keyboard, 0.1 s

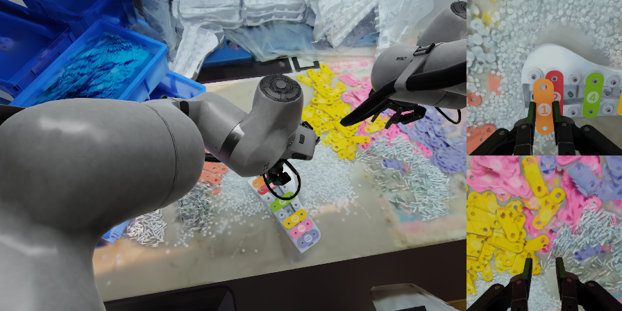R 404 683 444, 1 100 2, 85 0 -53, 35. L 89 726 299, 3 100 -4, 56 -5 -83, 25. Camera 790, 0 90 44, 100 0 0

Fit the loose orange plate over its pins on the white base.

R> w1 L> d1 f2 w1 x25
